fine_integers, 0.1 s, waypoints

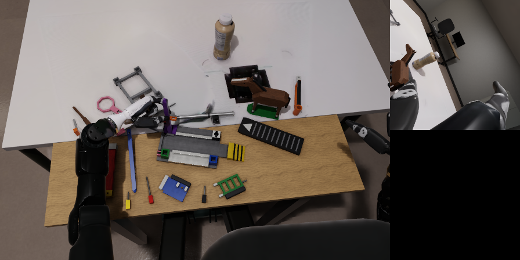R 426 -340 317, 85 53 -1, 25 -38 89, 100, tips 0 60 173, -2 170 174, -14 100 120, -32 100 119, -50 102 118. L 542 106 122, -22 -93 -28, 97 -24 2, 11, tips -1 105 161, -4 137 172, 7 102 116, 26 106 115, 44 111 111. Camera 117 64 872, 44 -3 -90, -8 -100 0
42638,-33990,31676,13457,14755,19066,10000,-10,5988,17339,-174,17013,17426,-1432,10005,11976,-3198,9995,11944,-5034,10237,11836,54219,10576,12214,16191,12454,-11955,1068,-90,10529,16124,-376,13671,17224,728,10208,11600,2624,10631,11482,4424,11089,11136

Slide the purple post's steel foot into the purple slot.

42628,-34047,31665,13518,14748,19146,10000,-9,5988,17339,-174,17013,17426,-1432,10005,11976,-3198,9995,11942,-5034,10237,11836,54494,10565,12212,16219,12446,-11919,0,-89,10526,16125,-372,13640,17214,728,10208,11600,2624,10631,11482,4424,11089,11136
